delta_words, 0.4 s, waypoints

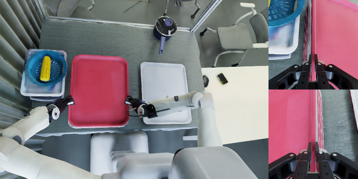R 169 1005 255, -30 77 56, 94 34 4, 9. L -175 1006 239, 26 77 59, 94 -34 4, 9. Camera 1140, 19 94 29, 98 -19 0

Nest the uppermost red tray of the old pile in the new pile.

R right 156 up 4 away 11 tipaway 0 close 9 L right 157 up 3 away 11 tipaway 0 close 9
